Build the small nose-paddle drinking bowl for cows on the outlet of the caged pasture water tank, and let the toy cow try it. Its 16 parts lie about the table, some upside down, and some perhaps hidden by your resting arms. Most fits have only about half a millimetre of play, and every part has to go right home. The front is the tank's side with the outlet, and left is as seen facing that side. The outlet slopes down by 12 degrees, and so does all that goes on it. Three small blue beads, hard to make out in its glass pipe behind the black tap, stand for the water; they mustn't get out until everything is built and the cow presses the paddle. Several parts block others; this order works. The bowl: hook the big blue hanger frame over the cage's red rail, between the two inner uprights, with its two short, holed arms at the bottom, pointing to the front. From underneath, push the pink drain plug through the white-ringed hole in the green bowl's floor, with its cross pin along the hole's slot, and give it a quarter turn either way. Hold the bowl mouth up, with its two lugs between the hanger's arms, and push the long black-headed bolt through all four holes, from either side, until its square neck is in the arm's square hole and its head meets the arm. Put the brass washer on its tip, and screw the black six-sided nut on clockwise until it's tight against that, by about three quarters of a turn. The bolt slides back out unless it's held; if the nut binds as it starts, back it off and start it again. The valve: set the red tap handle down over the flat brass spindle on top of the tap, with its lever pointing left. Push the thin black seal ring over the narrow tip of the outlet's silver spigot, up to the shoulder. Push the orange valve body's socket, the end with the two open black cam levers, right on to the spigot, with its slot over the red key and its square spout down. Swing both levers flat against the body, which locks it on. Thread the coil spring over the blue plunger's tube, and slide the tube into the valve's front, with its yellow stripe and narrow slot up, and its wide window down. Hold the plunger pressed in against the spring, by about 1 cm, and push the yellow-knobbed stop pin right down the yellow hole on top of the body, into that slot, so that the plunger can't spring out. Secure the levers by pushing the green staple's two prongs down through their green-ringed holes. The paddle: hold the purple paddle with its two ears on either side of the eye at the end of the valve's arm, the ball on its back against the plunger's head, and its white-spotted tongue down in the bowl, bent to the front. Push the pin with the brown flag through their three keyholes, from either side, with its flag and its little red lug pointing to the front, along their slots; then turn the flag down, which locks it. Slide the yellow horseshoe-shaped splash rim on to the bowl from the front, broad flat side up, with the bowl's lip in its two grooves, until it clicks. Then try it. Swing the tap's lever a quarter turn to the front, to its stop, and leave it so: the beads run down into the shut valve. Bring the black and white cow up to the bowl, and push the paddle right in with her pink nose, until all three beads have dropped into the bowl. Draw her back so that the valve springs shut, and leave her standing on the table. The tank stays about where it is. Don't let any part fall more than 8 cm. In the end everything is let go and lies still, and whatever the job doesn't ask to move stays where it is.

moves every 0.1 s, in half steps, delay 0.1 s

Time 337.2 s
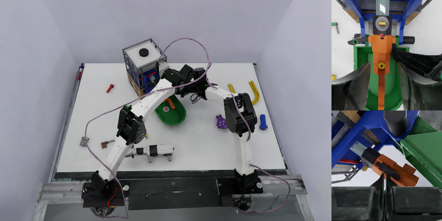C559 R509715414415544529512570430000 L506704406465568564584494553046

R511526506494506491500 L519554447469508501500
R510524508494506493500 L520554451471508500500
R508524507496506493500 L520554451471508500500
R506522507497504495500 L523552454473508498500
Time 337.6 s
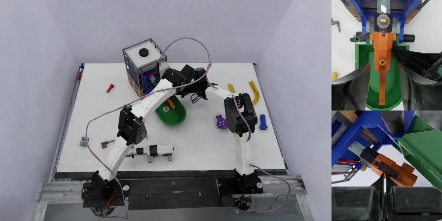C559 R509715413415544529512570430000 L505706404463569562584497554046

R503522505497504495500 L522544462475508497500
R503522505497504495500 L519530473482506494500
R503522505497504495500 L515514484488504492500
R506520507497504495500 L511498493496502491500
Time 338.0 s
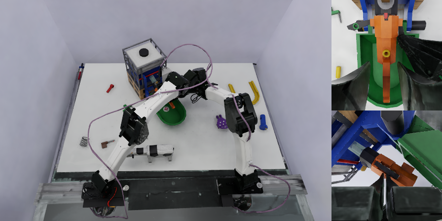C559 R509715413415545529513570430000 L507712399463574556586504552046

R504520507497504495500 L508492498498500492500
R503520505497504495500 L505488503501500494500
R503520505497504497500 L503486503
R503520505 L501490506
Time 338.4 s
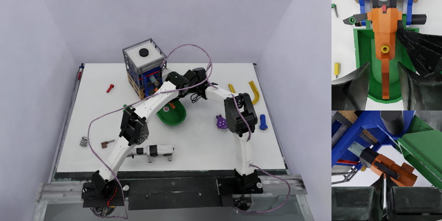C559 R509716413416545529513570429000 L509712398466577555586502551046

R503520505 L497494505
R503520505 L497496505
R503520505 L497496503
R503520505 L498496502
R503520505 L498496502
R503520505 L498496502
R503520505 L500496502
R503520505 L500496502
R503520505
R503520505
R503520505
R503520505 L497476503497504486495
R503520505 L493454504492506473495
R503520505 L491438506488516464490
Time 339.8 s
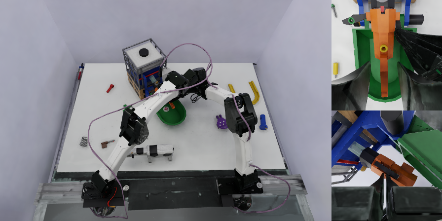C559 R509716413416545529513570429000 L509711398468578554586500550041

R503520505 L485420507487524460493
R503520505 L487422507488538466489
R503520505 L490438502488548474493
R503520505 L494464499487556487490
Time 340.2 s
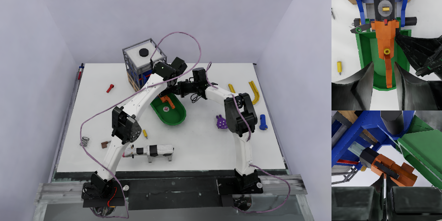C559 R509716413416545529513570429000 L504700401486585552590489543029

R503520505 L494484501487560495494
R503520505 L493494504490562502491
R503520505 L491492504495562505494
R503520505 L489492505497560507491
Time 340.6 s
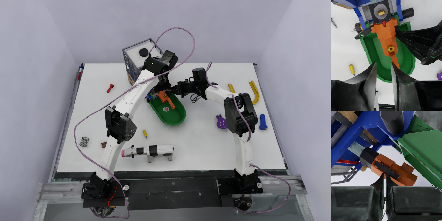C559 R509716413416545529513570429000 L501700401497588547598492520019

R503520505 L487488505500560508495
R503520505 L486484509502560508493
R503520505 L484486510502560510500
R503520505 L484490510505560511494
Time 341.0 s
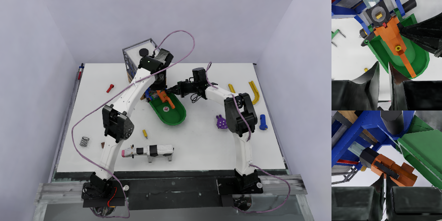C559 R509716413416545529513570429000 L497700402503590544600499495011

R503520505 L485492507505560511500
R503520505 L485494507505558511500
R503520505 L486490511504558509500
R503520505 L485492514506558509495
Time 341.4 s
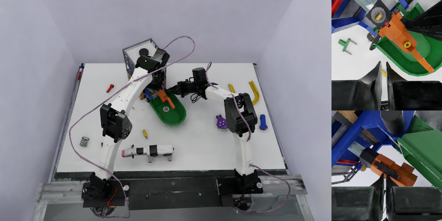C559 R509716413416545529513570429000 L494702403506591541595507470005

R503520505 L483494514504558509495
R503520505 L481500515504560509500
R503520505 L481498516504560507500
R503520505 L480504519503558503500
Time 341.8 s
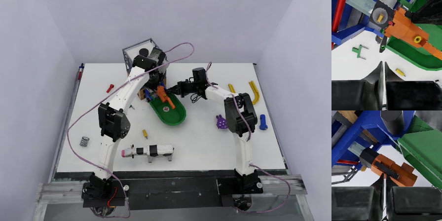C559 R509716413416545529513570429000 L489704405509592538584513448000

R503520505 L480502521504554499500
R503520505 L485502518503548497500
R503520505 L496502517505538495500
R503520505 L505498515507528492500
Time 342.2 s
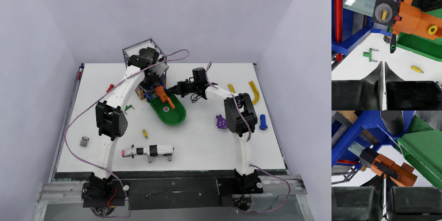C559 R509716413416545529513570429000 L484706407513593534572515432000

R503520505 L513500513506522490500
R503520505 L511502512504518491500
R503520505 L509502514504516491500
R503520505 L507506515504514491500
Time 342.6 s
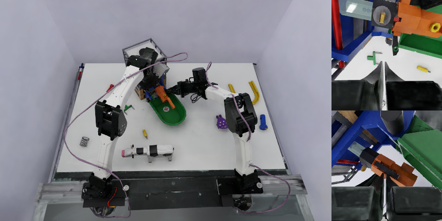C559 R509716413416545529513570429000 L484707408516593534566516427000

R503520505 L509506512504512491500
R503520505 L510506508502510489500
R503520505 L511502506502508489500
R503520505 L511498506502506489500
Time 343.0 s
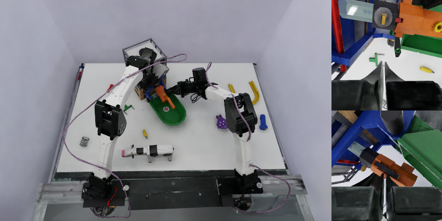C559 R509716413416545529513570429000 L484708409517593534564516425000

R503520505 L511498506502504491500
R503520505 L511498504502504491500
R503520505 L509498504502504491500
R503520505 L506498501501504494500
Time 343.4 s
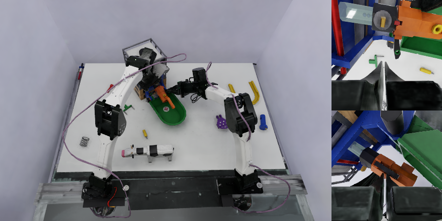C559 R509716413416545529513570429000 L485709409519592533564514424000

R503520505 L502490502
R503520505 L502486502
R503520505 L502488500
R503520505 L500490500
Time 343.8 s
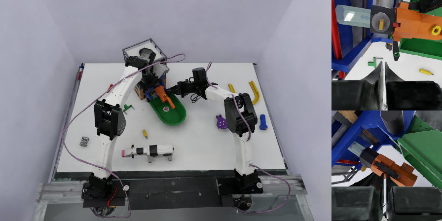C559 R509716413416545529513570429000 L485709410521592533563513424000

R503520505 L500492500
R503520505 L500494500
R503520505
R503520505
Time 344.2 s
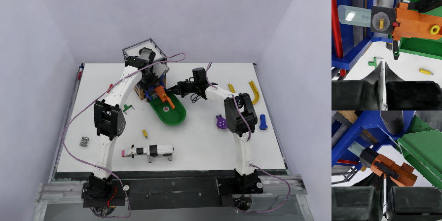C559 R509716413416545529513570429000 L485708410522592534563513424000

R503520505 L505510505500498502500
R503520505 L510524508499498504500
R503520505 L512538510497498507500
R503520505 L514548515497498507500
R503520505 L516552509497496507500
R503520505 L521556502495498507500
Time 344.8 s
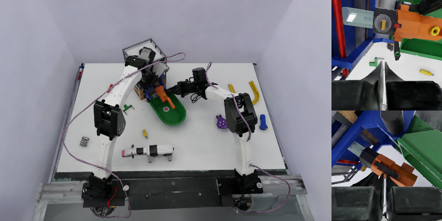C559 R509716413416545529513570429000 L486708411522591536563515424000

R503520505 L524558489493498506500
R503520505 L522558481491496506500
R503520505 L520552477493496506500
R503520505 L520536477497496505500
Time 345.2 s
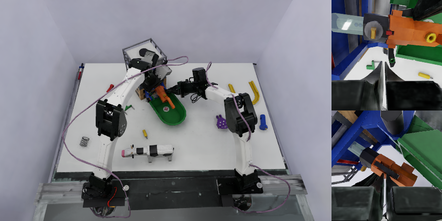C559 R509716413416545529513570429000 L489713409521592533562514423000

R503520505 L520524479
R503520505 L526516478
R503520505 L523514483
R503520505 L525516484
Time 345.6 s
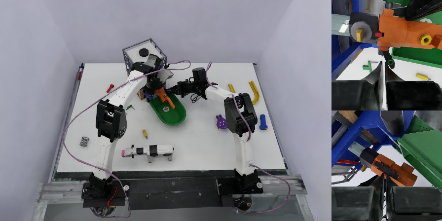C559 R509716413416545529513570429000 L490715407519592534562515423000

R503520505 L524518487
R503520505 L524520489
R503520505 L526520488
R503520505 L528522490
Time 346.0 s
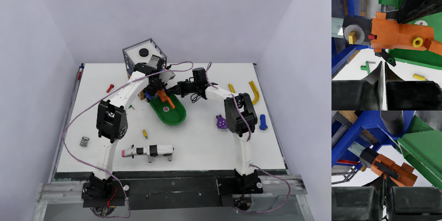C559 R509716413416545529513570429000 L492715406519592534563515424000

R503520505 L528522490
R503520505 L523522491
R503520505 L517522494
R503520505 L512522497
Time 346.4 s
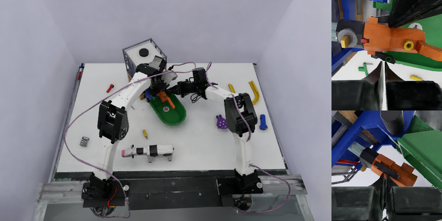C559 R509716413416545529513570429000 L495715405519592534562515423000

R503520505 L510522498
R503520505 L510522498
R503520505 L510522498
R503520505 L510522498
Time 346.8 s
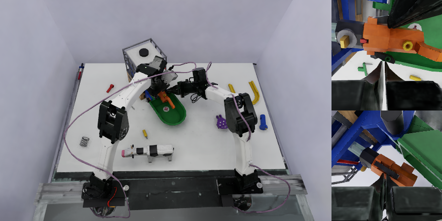C559 R509716413416545529513570429000 L495715405519592535563515424000

R503520505 L508522498
R503520505 L502522500
R503520505 L498522498495498503500
R503520505 L496522499495498503500
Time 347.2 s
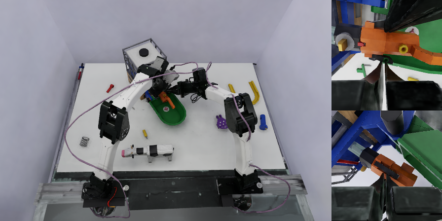C559 R509716413416545529513570429000 L497714405520591536564516424000

R503520505 L496522499495500503500
R503520505 L496522499495500503500
R503520505 L496520499495500503500
R503520505 L496520499495500503500
R503520505 L495520497495500503500
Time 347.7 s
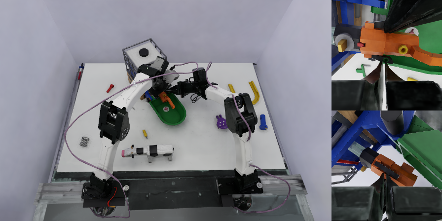C559 R509716413416545529513570429000 L497715405520591536564515425000

R503520505 L493520497495500503500
R503520505 L493520497495500503500
R503520505 L493520497495500503500
R503520505 L493518497495500503500
R503520505 L493518497495500503500
R503520505 L493520497495500503500
R507510505 L496508499496500501500
R510502506500502500500 L498498498498500498500
R521502514 L483498496
R531504520500502498500 L466496493496500501500
R543504525499504496500 L456494487
R550504530 L449492483495500503500
R543506527 L451490484495500505500
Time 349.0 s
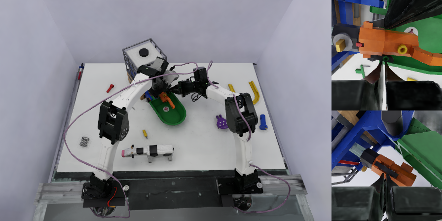C559 R512716415418548529514568428000 L495718403519592533564514424000

R534498517 L467462489
R514462507508496510500 L481444490
R503428503516492517500 L484438485506504499500
R505416505519490520500 L484432485505504497500
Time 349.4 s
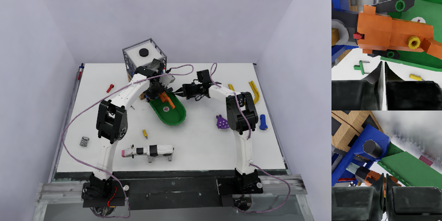C559 R518726416424558529516560422000 L492719403517594531564513425000

R507410505521492520500 L484426485507502496500
R511406504521492522500 L485420487507502496500
R509404502521492522500 L485418489509502496500
R503404503521490522500 L488418492511502493500
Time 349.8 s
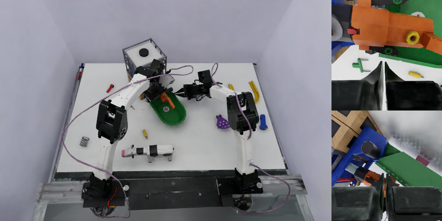C559 R520727415424558529516560421000 L491719401516595528564512424000

R497404507521490522500 L489424494511502493500
R493404506521490522500 L489424494511502493500
R491402506521490522500 L489424496513502493500
R491402506521490522500 L489424496513502493500
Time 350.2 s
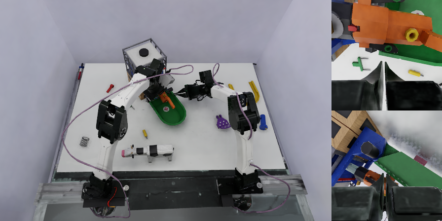C559 R521727415424558529516560421000 L491718401516595528564512424000

R489404507521490522500 L491428498513502493500
R489414505521490520500 L496442499511502493500
R486434503516490517500 L500470500505502497500
R488462503511492512500
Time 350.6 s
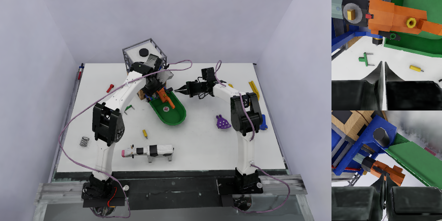C559 R521717416420551531514566426000 L489707401519592535564515425000

R491484504504496509500 L502518498
R495496503 L502520498
R497502505 L502520500
R498508502 L502518500
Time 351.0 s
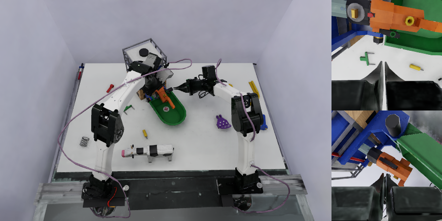C559 R520713416417547530513569429000 L489707401519592535564515424000

R500510502 L502518500
R500512502 L502518500
R500512502 L502516500
R500512502 L502512500
